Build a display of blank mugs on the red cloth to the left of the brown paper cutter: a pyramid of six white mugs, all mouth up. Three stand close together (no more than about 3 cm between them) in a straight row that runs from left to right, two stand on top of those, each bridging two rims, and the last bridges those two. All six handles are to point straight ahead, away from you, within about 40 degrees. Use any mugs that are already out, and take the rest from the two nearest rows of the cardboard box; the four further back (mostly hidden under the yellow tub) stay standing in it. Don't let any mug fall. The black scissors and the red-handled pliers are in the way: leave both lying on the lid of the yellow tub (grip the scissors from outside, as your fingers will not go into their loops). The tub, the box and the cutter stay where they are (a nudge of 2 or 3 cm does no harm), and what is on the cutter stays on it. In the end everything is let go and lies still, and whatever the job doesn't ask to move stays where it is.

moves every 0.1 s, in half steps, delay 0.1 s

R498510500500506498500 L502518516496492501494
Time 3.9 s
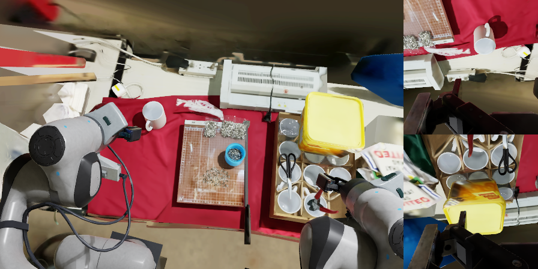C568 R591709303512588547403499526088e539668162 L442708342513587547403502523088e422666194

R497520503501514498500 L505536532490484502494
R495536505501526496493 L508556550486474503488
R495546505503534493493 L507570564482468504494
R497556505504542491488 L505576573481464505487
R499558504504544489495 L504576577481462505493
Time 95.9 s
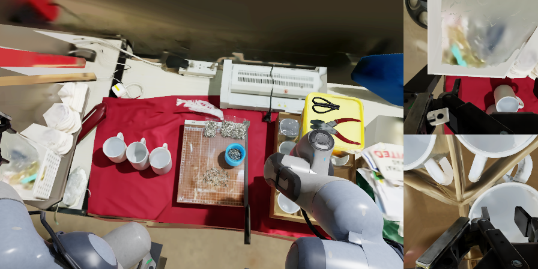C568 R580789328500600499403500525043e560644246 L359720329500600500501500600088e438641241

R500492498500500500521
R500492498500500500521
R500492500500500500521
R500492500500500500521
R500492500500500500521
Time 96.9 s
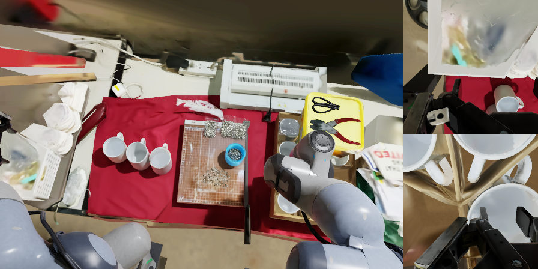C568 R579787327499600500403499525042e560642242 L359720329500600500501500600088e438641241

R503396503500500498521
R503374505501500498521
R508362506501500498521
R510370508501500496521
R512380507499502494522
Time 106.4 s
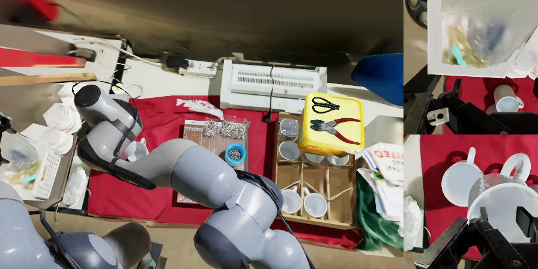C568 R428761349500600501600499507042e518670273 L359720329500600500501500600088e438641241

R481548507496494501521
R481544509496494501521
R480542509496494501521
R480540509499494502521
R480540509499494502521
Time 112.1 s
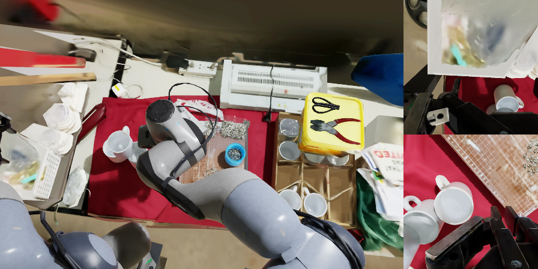C568 R480758333503600498566496425015e541644245 L359720329500600500501500600088e438641241

R573498470506552507500
R574498472506554507500
R572496473506554507500
R572496473506552507500
R572494475508552506500
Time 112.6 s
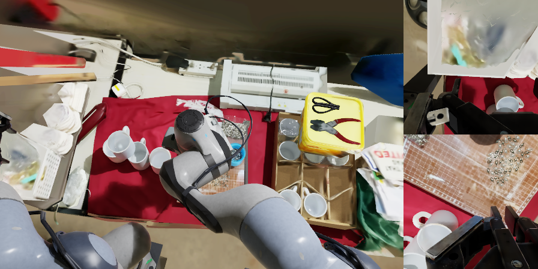C568 R496760327503600497542496409015e546641236 L359720329500600500501500600088e438641241

R570494475508552506500
R571494477508552506500
R571494477508552506500
R571492479508552506500
R572492481508552506500
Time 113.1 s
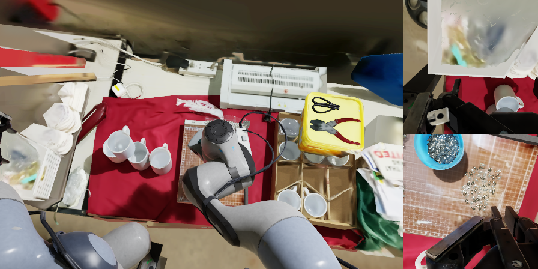C568 R514763320503600496508496400015e550640225 L359720329500600500501500600088e438641241

R572492481510552506500
R572492483510552506500
R572492483510552506500
R572490483510552506500
R572490485510552506500
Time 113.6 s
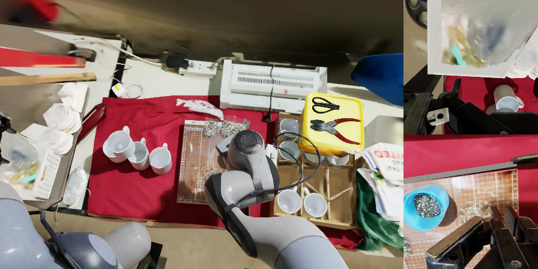C568 R530765315503600496479497402015e553640217 L359720329500600500501500600088e438641241

R573490487510552506500
R573490487509552504500
R573490489509552504500
R574490491511552504500
R576488492511550504500
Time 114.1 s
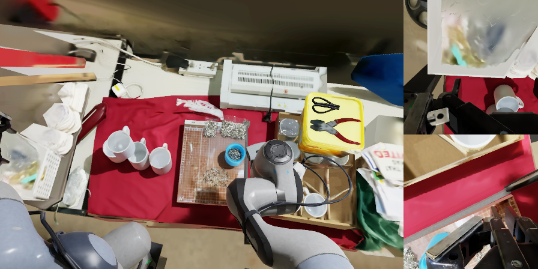C568 R548768308501600495447497416015e553641209 L359720329500600500501500600088e438641241

R578488492511550502500
R580488491510550500500
R579488494510550500500
R558486503512536497500
R555484505512532497500
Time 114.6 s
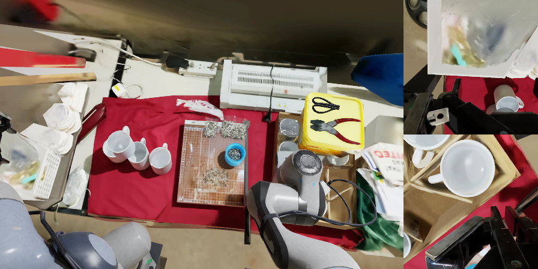C568 R562770302498600495424496435015e552641205 L359720329500600500501500600088e438641241

R549484509509528496500
R549482509509526496500
R546482512509524496500
R540482513509520496500
R534482514509516496500
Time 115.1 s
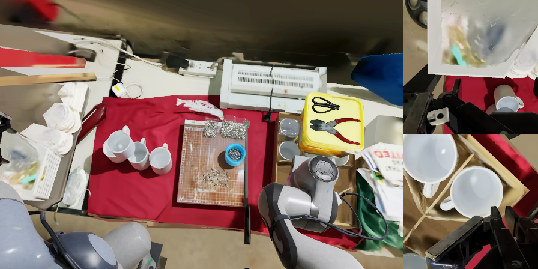C568 R570770300498600496415496448015e551642203 L359720329500600500501500600088e438641241

R530480515509514494500
R531480517509512494500
R529480518509512494500
R529480518509512496500
R527480518509510496500
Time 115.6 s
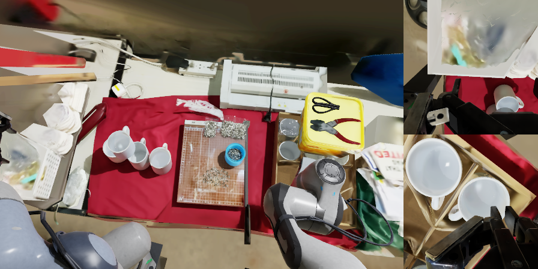C568 R573771299498600496411496454015e551642203 L359720329500600500501500600088e438641241

R521480520509506496500
R515480521509504494500
R513478521509502494500
R511478522509502494500
R511478522509502494500
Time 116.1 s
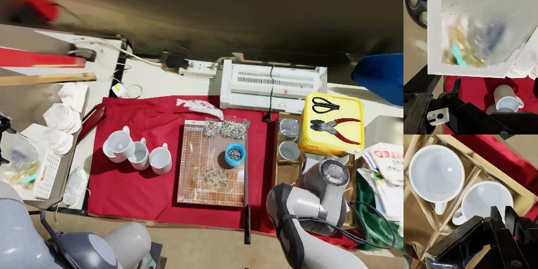C568 R575771298497600496410496457015e551642203 L359720329500600500501500600088e438641241

R509480519507502496500
R505484513505502497500
R502490510
R501496506
hold
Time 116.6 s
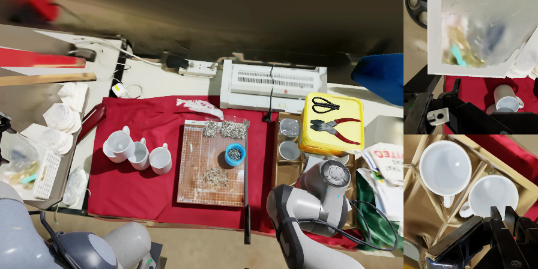C568 R576768301500600501409500458015e550642201 L359720329500600500501500600088e438641241

hold
R499504502
R499504502
R499504502
R499504502
R499504502
R499504502
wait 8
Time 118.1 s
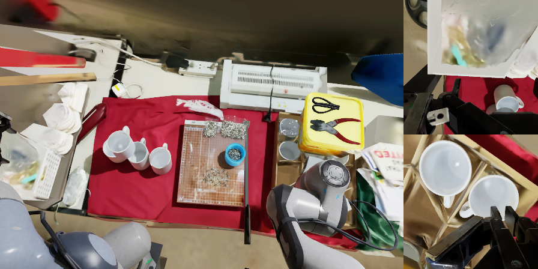C568 R576769301500600500409500458015e550642202 L359720329500600500501500600088e438641241

hold
hold
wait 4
R500520500
R500542500
R502566500
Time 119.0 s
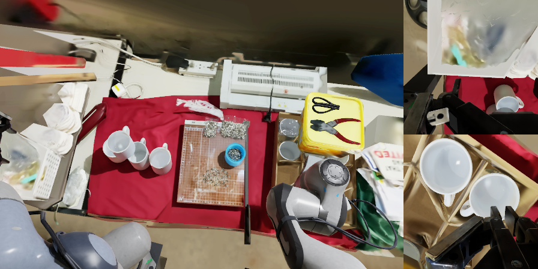C568 R576769302500600500409500458015e551642205 L359720329500600500501500600088e438641241

R501584498
R501588494
R498584492
R498570492
R500560492
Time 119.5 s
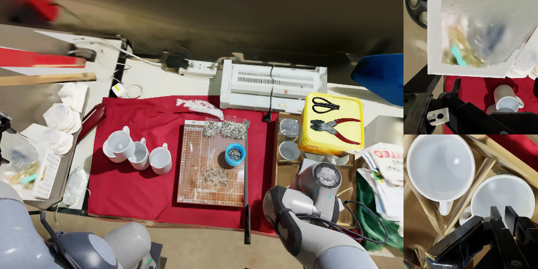C568 R576783302500600500409500457015e554640217 L359720329500600500501500600088e438641241

R500538490
R500522490
R500508490
R500500492
R500498492
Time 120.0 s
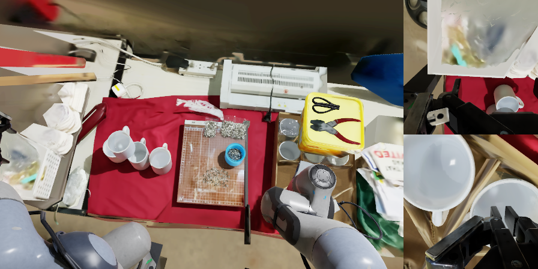C568 R576788302500600499410499457015e556640224 L359720329500600500501500600088e438641241

R500498492
R500498492502500500540
R500498492502500500540
R500496492502500500540
R501496494502500500537
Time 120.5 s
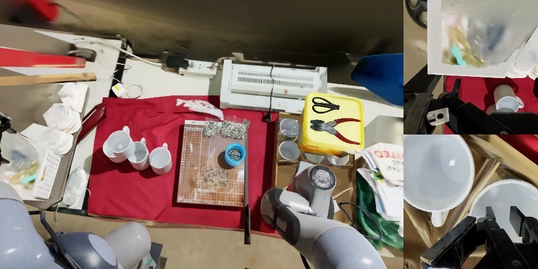C568 R576788302500600499410500457033e556640224 L359720330500600500501500600088e438641241

R501494496502500500525
R501492498502500500522
R501492498500500500522
R501492498500500500522
R502492500500498500522
